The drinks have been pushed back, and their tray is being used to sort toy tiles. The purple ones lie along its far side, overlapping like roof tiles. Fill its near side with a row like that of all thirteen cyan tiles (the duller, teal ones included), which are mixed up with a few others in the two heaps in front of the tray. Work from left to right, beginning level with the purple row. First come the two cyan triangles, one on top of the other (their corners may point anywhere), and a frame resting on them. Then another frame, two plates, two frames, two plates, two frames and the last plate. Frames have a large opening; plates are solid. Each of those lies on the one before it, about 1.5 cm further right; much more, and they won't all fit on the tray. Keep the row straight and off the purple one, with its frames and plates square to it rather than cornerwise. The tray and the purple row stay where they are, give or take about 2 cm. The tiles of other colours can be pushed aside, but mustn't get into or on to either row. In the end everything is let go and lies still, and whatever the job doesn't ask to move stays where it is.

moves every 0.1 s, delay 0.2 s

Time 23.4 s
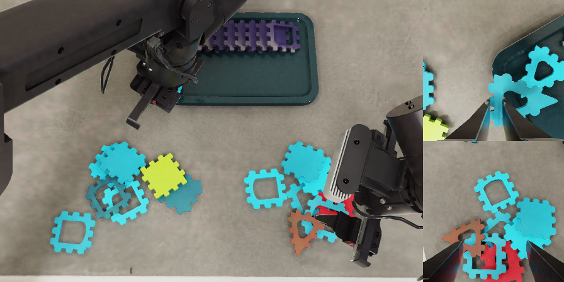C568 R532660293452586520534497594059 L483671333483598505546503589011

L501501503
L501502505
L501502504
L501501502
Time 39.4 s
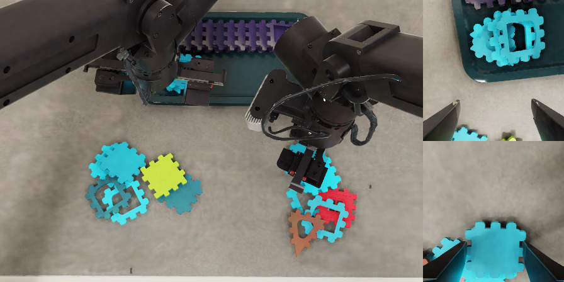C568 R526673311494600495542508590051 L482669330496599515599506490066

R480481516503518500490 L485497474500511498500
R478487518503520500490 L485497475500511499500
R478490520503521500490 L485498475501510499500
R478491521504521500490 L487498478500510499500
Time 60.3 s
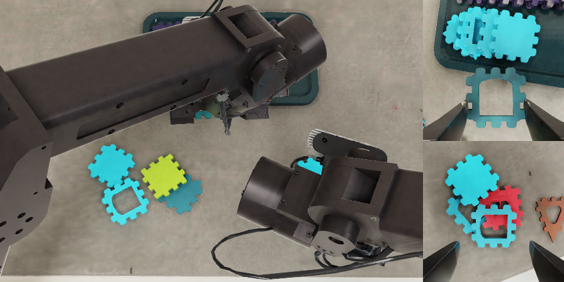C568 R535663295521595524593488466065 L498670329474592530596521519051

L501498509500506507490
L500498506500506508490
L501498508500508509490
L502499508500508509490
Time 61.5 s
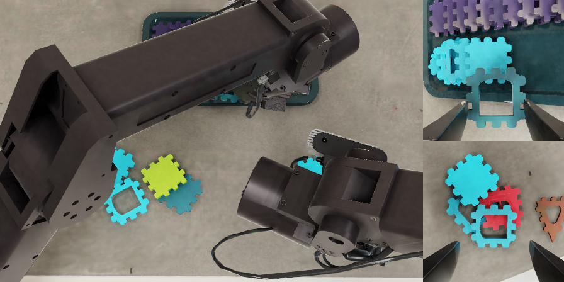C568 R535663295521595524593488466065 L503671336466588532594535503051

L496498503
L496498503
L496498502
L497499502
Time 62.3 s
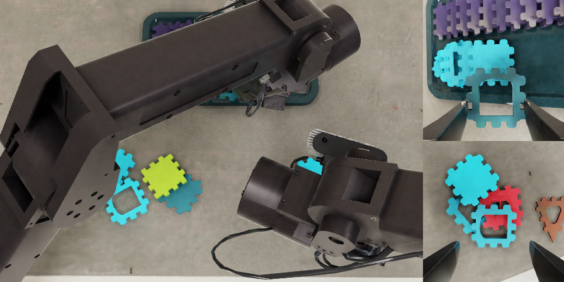C568 R535663295521595524593488466065 L502670337464587533593537503051

hold
L500502510
L500503520
L499511523500499502490
L498518519
L499518509
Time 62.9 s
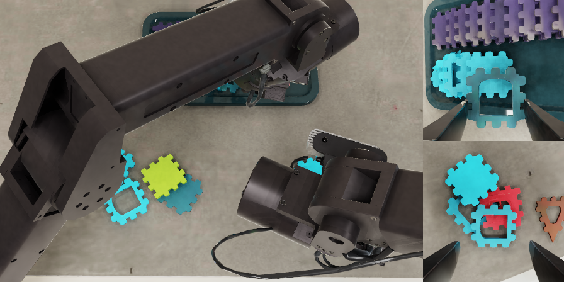C568 R535663295521595524593488466065 L502672343464587533593537504051

L502513503
L502507501
L501506500
R502506504 L501504500
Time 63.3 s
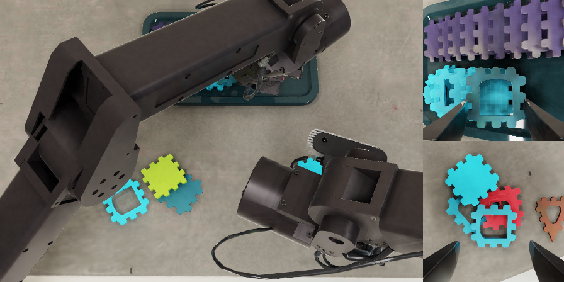C568 R535663295521595524593488466065 L501677346462587533592539504051

R504513509 L501502500
R504519510501499501500 L500502500501500500514
R502521508 L500502500501500500514
R500519506 L501500499500500500510
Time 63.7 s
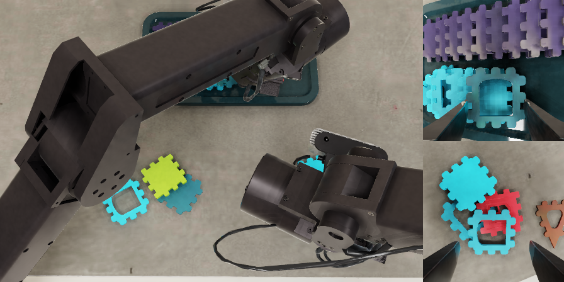C568 R537667297521595524593488465065 L501678346462586533592539504054

R499515505 L503502498
R499510504 L503499498
R499507503 L502495498
R499503502 L500489499
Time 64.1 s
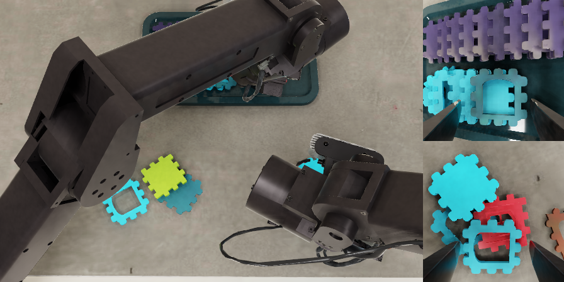C568 R537673298521595524593488466065 L501677346462586533592539504064

R499502501 L499485499
R499502501 L491484492500502499500
R499502501 L483485484499504498500
R499502501501500500477 L480486481499508496500
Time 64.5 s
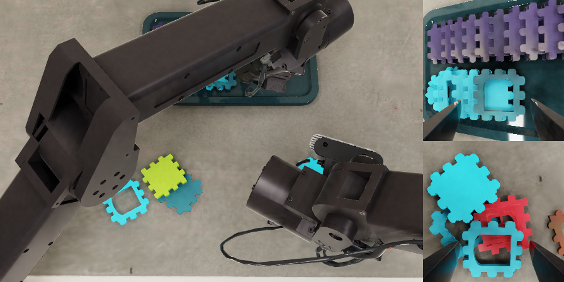C568 R537674298521595525593488466065 L500674344462587533592539503064

R499502501501500500477 L480489482500510494500
R503501500500500499487 L479492482499511494500
R504501499499501499491 L480493483499511494500
R503495497499501499491 L479494482499511494500
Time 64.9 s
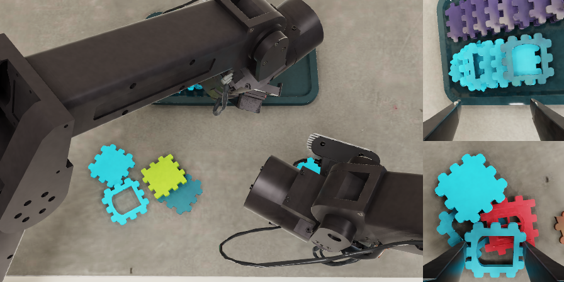C568 R536674299519595526594490467052 L492670335471589534594534492064

R501489494499500499491 L480495481500511494500
R496482502499499500490 L480495481500511494500
R487476513500498504490 L480495482499511493500
R482479522501496507490 L479496482499512493500
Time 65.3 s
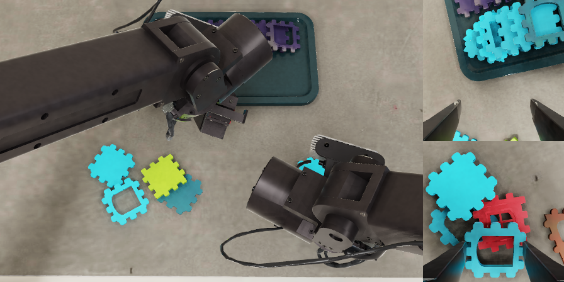C568 R538672298522594524593487466052 L484669328480591536594529480064

R480484524500494507490 L480496481499512494500
R476489527499493508490 L480496480499512494500
R474491528499492509490 L480496480499512494500
R474492529500492509490 L479497480499512494500
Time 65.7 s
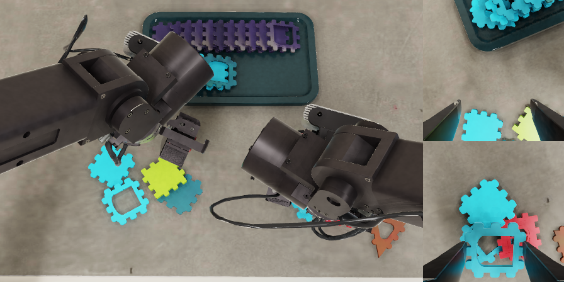C568 R532665307516596525595492470052 L475668318493593535592520465064

R474492529500492509490 L480498480499512494500
R474494530500492510490 L482498482499512494500
R473494530500492510490 L485498484499512494500
R473494531501492510490 L489498487500512493500
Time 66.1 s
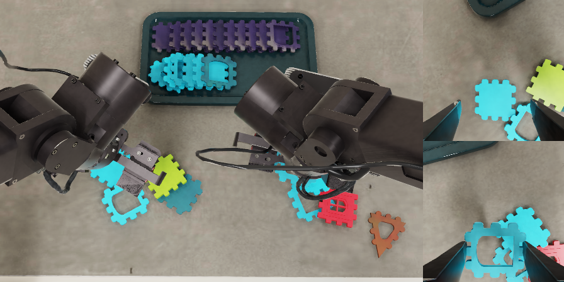C568 R525664317506597524597500477052 L466668310503594533587513453064

R472494531501492510490 L491498489499512493500
R473495531501492510490 L494498492499513494500
R473495531501492510490 L495498492499513494500
R474495528501492509490 L496499492499511495500
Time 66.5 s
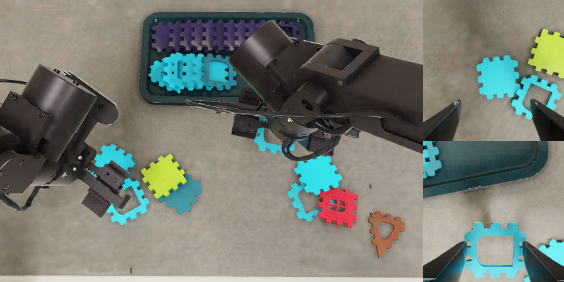C568 R517664327496597523598508484052 L461668305514594530581506442064

R475495526501492509490 L497498493500509496500
R482496516501494507490 L499498496500506497500
R484495514501494508490 L499498496500503498500
R483495515501493509490 L498499496
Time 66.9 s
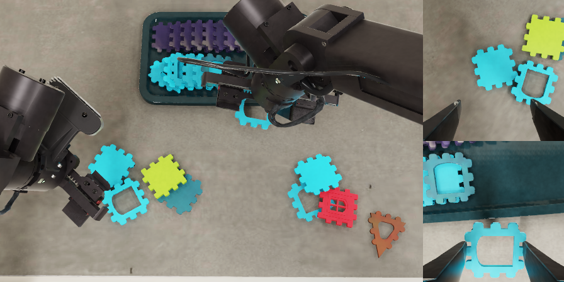C568 R512664335489597521599514490052 L460668303520594527576503435064

R486495513502495508490 L499499496
R486495511502495507490 L499498496
R485495511501494508490 L498498496
R487494510501495507490 L499498497
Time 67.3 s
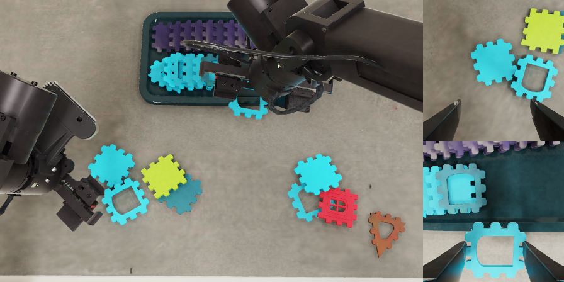C568 R509665338482596520598520495052 L458669302521594527575502434064

R488494509502495507490 L501498498
R487494509502495507490 L502498499
R487495511502497506490 L502498499
R487494511502498504490 L501499499
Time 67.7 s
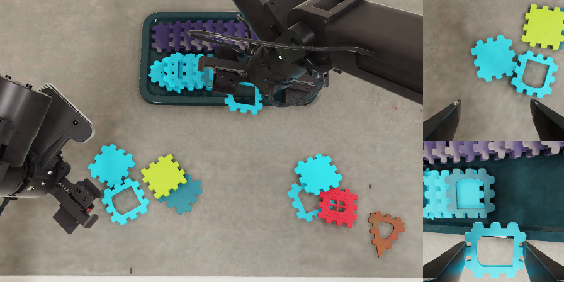C568 R508665340477596518597524498052 L458669301521594527575502434064

R487494510502498504490
R488495509502498503490
R490495507502498503490
R492495505502498503490
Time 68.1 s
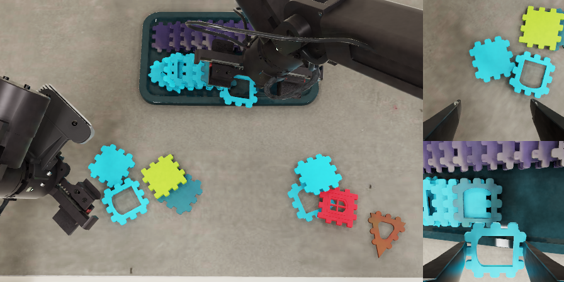C568 R506665343475595518597525499052 L458668301522594527575501433064

R492494504502498503490
R492494504502499503490
R492494504502499503490
R493495504502499503490
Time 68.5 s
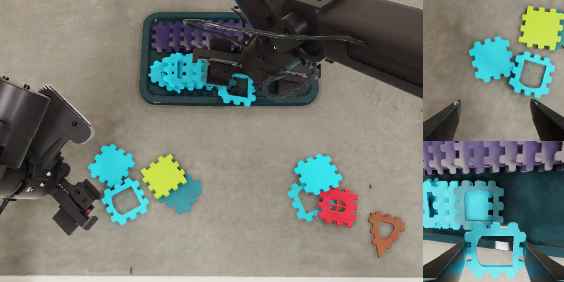C568 R505665343475595518597525500052 L458668301522594527575501433064

R494496503501499503490
R495497501
R497498501
hold
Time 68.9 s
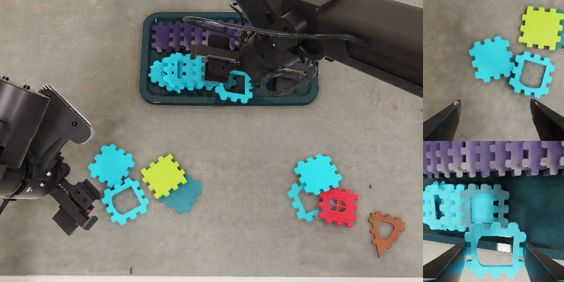C568 R504664344473594519596528501052 L458668301522594527575501433064

hold
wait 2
R499501509498499499490 L506501507502498499500
R498502518497498499490 L512502513503495498500
R501510518495498498490 L516505519506491496500
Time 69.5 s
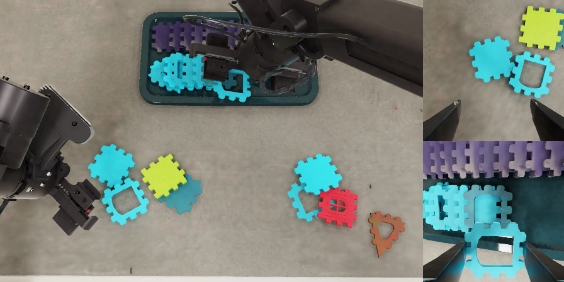C568 R503664345472594519596528501052 L458668301522594527575501434064

R502517514494498498490 L516508522508488495500
R501517506495499498490 L515512523509486495500
R502513500 L515515522509485495500
R501507498 L511517518508487496500
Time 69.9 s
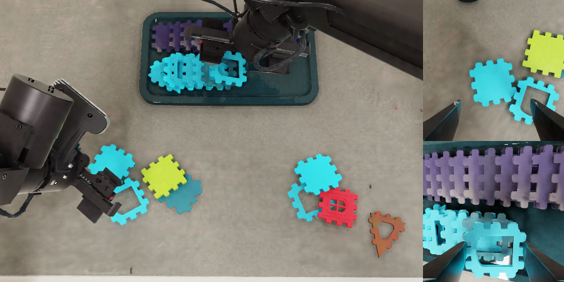C568 R502669352474596513596526501052 L465673308523590536582502442064

R501505499 L507517514507490496500
R501504499 L503514510505494498500
R501503498 L502512508503496499500
R501503498499500500514 L501508506502498500500
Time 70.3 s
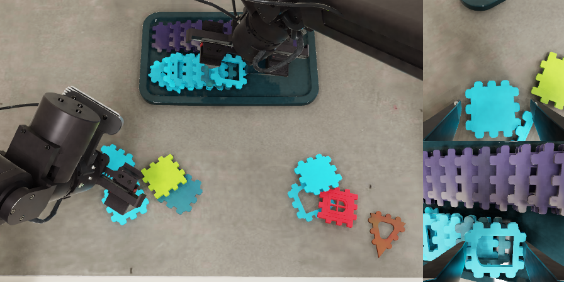C568 R502670352474596513597526502052 L468679312522587543587502452064

R501502498499500500514 L500505504
R501501499500500500510 L498504501
L497504499
R501497500 L496504499
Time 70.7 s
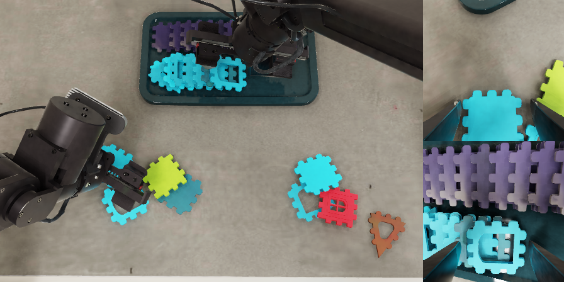C568 R502671352474596512596526502064 L469681314524585546588501453064

R500494500 L496504498
R501488499 L496504498500499502478
R500482500 L496504498500499502478
R506481492501499500500 L495503498499499502488
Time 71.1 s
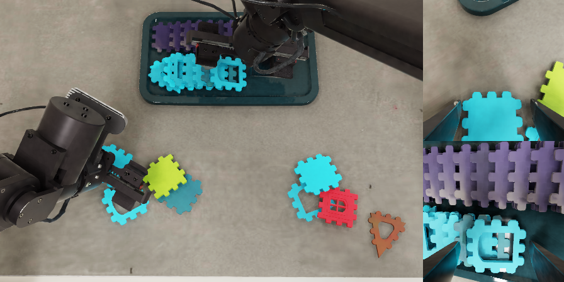C568 R502670352474596512597526501065 L469681314524585547588501453060

R511483483503499499500 L495503498499499502491
R516489476504498497500 L496500501499499502491
R517492476506497497500 L496496505499499502491
R517494476507496497500 L497490507
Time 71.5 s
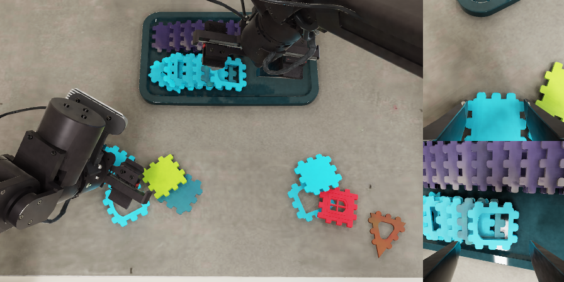C568 R506665346475596513597525503065 L469681314524585547588501453052

R517494478508496497500 L499484509
R517495478508497497500 L510476512502499499490
R516495478508497497500 L520470515503498499490
R517496478508497497500 L527474518503495500490
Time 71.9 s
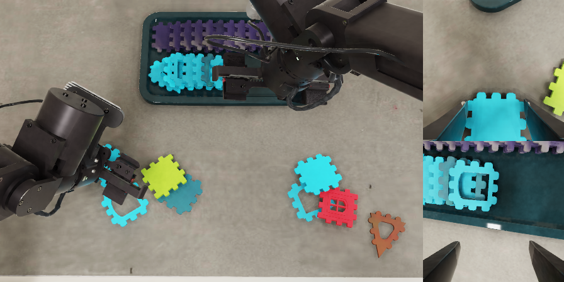C568 R513664335478596519597520510065 L467678315518588544589504455051

R517496478508497497500 L530481519503492501490
R517497478508497497500 L531486519503490502490
R517497478508497497500 L532486520503490501490
R517497478508497497500 L533488521503490501490
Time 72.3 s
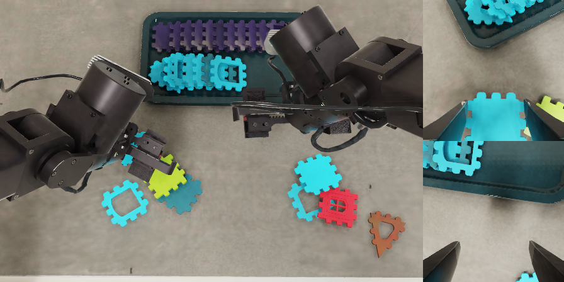C568 R519663325481595524598516515065 L475673320511588547591509460051

R517497478508497497500 L533489521503490501490
R517498478508497497500 L533491520503490502490
R517498478508497497500 L532492520503490502490
R515498481508497497500 L532493519503490502490
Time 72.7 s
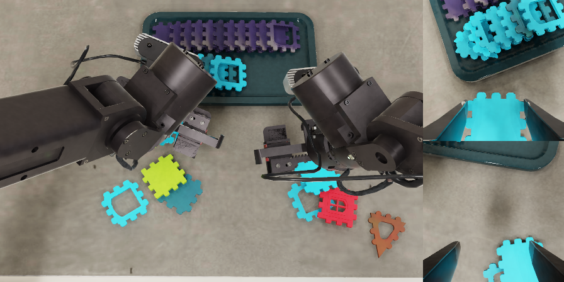C568 R526663314483593532597510522065 L487671329499587549595517472051

R514498484508497497500 L532494519502489502490
R511499487508497497500 L529495517502490502490
R510498490508497497500 L526496515502490502490
R506498496506499498500 L516497510502493500490
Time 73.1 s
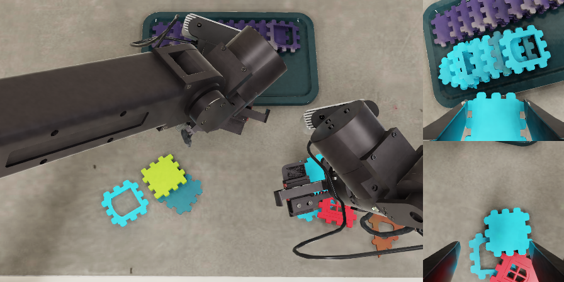C568 R531664306485591538596505527065 L496670335489586550596523482051

R505497498506499498500 L513497508502493500490
R505498496506498498500 L515496510502492501490
R504497498505499499500 L513497507502494500490
R503497498504499499500 L510498505502494501490
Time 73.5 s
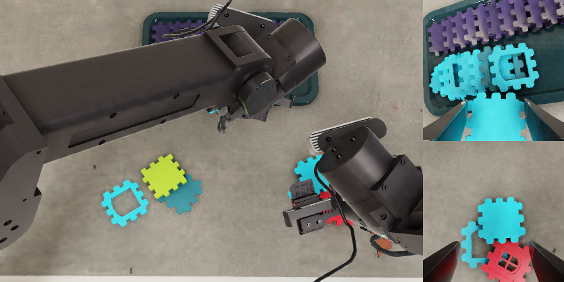C568 R534664302486589544595499531065 L502670339479584549596528492051

R503497498504499499500 L511497507502492502490
R503498499503500499500 L510498506502494501490
R504498498 L507499504502495500490
R504498497 L508498506502495500490
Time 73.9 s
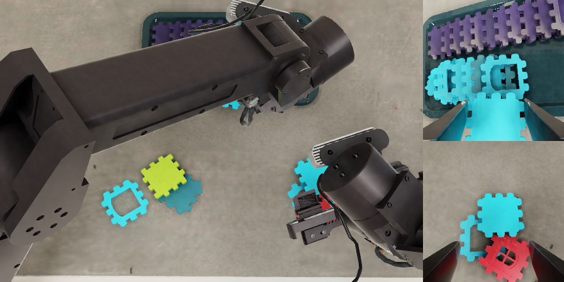C568 R534664301486588546594497533065 L505670340473583549595532499051

R504499498 L508497505502496499490
R504499498 L507498503
R504499497 L509498505
R503498498 L510499506
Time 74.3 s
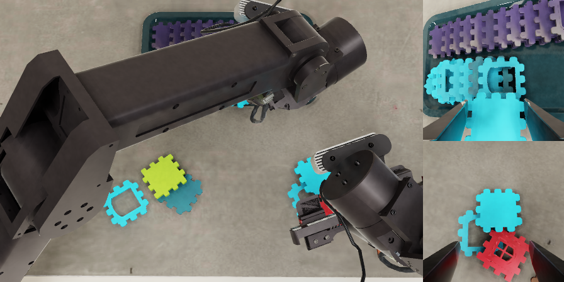C568 R535664300487587547594496534065 L506670341468582548594534503051

R502498500 L510500506
R502497501 L508499505
R501497501 L506498503
R501498501 L504498502
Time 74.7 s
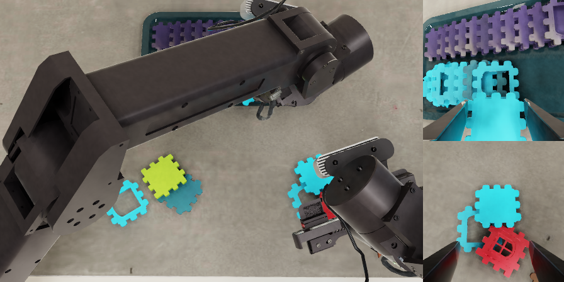C568 R536665299487588547594496534065 L508671342468582548594534504051

R501498501 L504498503
R501498501 L505498503
L505498503
L504498502
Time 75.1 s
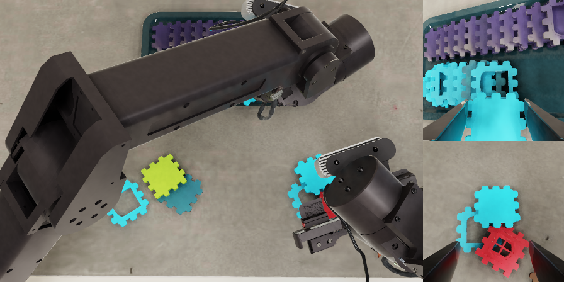C568 R536664299487587547594497533065 L508671342468582548594534504051

L502499501
hold
hold
hold
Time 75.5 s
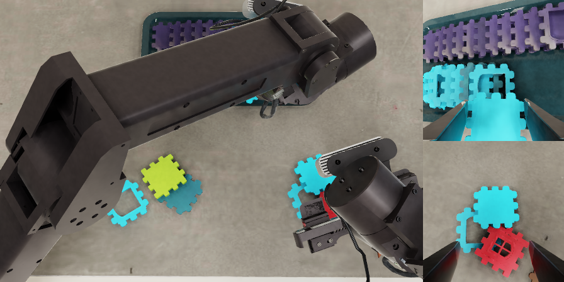C568 R536664299487587548595497532065 L509670343469582548594533504051

L501501511501500500490
L502502521502499500490
L501510523503499500490
L498517521503499501490
L500516512
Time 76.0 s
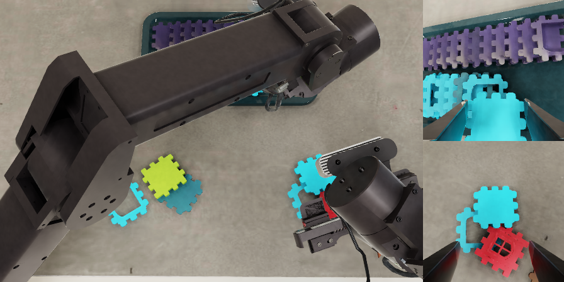C568 R536664299487587548595497532065 L511671347470581550595531506051

L501513505
L500507501
L499506500
L499504500
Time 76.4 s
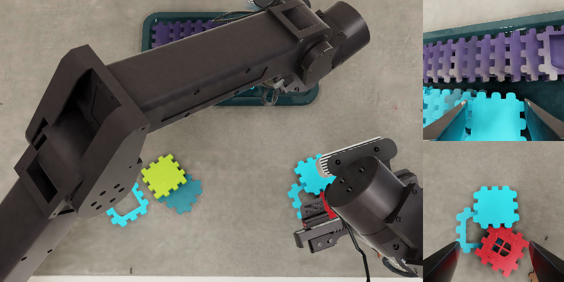C568 R536664299487587548595497532065 L510676352469580552595531508051

L499503501
L499502500500500501515
L499502500500500501515
L499501500499500501510
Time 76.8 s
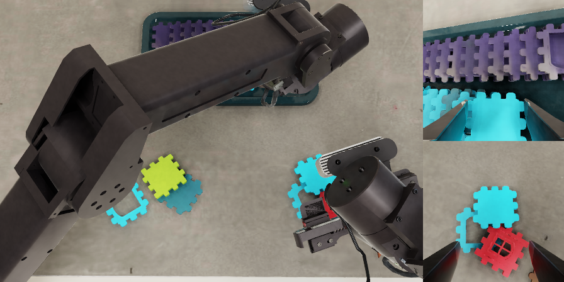C568 R536664299487587548595497532065 L510677352469580552595531508055

hold
R498497507498499500500 L499498500
R496494514496498499500 L499495500
R491500519492496499500 L499489500
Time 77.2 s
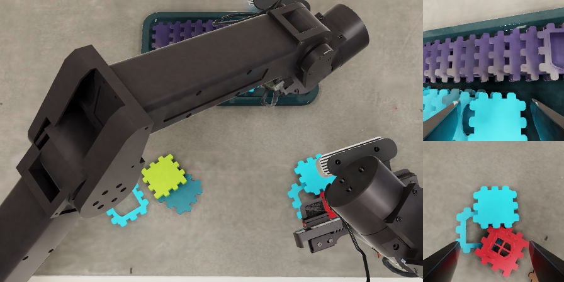C568 R536664299487587547595496532065 L510677352469580551594532507065

R490509520489495498500 L499484500
R491517514490494499500 L492483493499502499500
R492519509493495500500 L484484485499503498500
R494517503496496501500 L481488481498506497495
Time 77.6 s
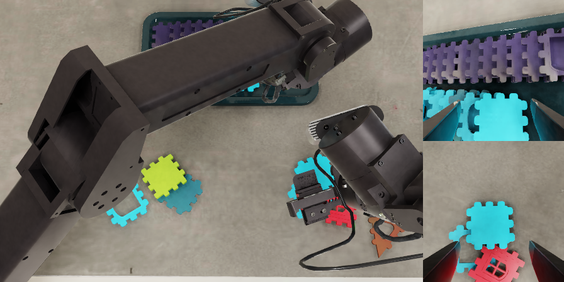C568 R534667307490593536594497534065 L508673351468580551594533507065

R495513500499497501500 L481493481497508496495
R496510499 L482495480497509496500
R497507499 L483495480497509495500
R497503500 L482495480497509495500
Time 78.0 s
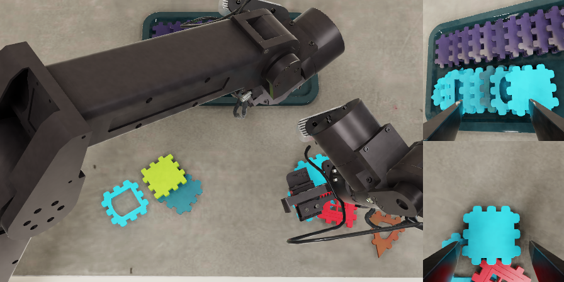C568 R534673308490594533593497536065 L500670342474582551595531498061

R497501500 L481495480496509495500
R497501499 L482495480496509496500
R497501499 L482496480497510496500
R498501499500499501477 L481497479497510496500
